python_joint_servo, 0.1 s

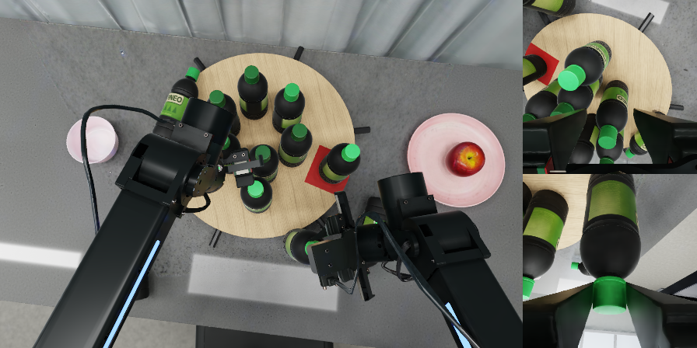R joints 9 101 72 -61 -41 -95, 294 -90 243, -10 65 -75, -97 -23 -6, 29. L joints -22 123 113 -70 2 -32, 420 77 258, 15 -11 -98, -17 98 -13, 57. Camera 314 1 853, 18 1 -98, 0 -100 -1
right.servo_j([0.154, 1.768, 1.260, -1.058, -0.717, -1.658])
right.gripper.move(0.029)
left.servo_j([-0.391, 2.143, 1.976, -1.228, 0.035, -0.562])
left.gripper.move(0.057)

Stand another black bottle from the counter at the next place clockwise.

right.servo_j([0.093, 1.752, 1.225, -1.194, -0.765, -1.756])
right.gripper.move(0.018)
left.servo_j([-0.562, 2.115, 1.968, -1.229, -0.109, -0.585])
left.gripper.move(0.058)
